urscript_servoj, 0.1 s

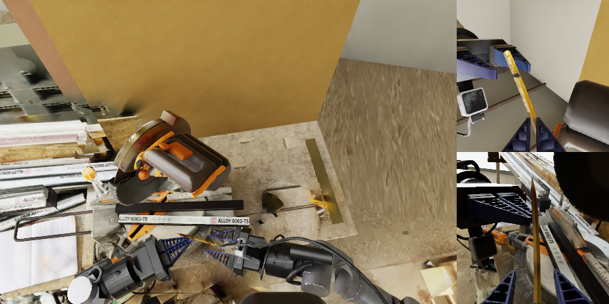R joints -32 -38 33 -131 -63 41 -111, 321 110 257, 25 95 -17, 96 -22 14, 37. L joints 13 46 9 -114 149 57 0, 323 166 283, 44 -89 15, 90 43 -10, 8. Camera 67 56 1196, 50 0 -87, -1 -100 -1
servoj([-0.5563, -0.6610, 0.5729, -2.2944, -1.1037, 0.7226, -1.9384]) # right
rq_move(163) # right
servoj([0.2200, 0.7965, 0.1564, -1.9875, 2.5980, 0.9998, 0.0038]) # left
rq_move(236) # left

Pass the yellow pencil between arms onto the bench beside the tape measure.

servoj([-0.5631, -0.6479, 0.5812, -2.2828, -1.0926, 0.7252, -1.9356]) # right
rq_move(177) # right
rq_move(247) # left
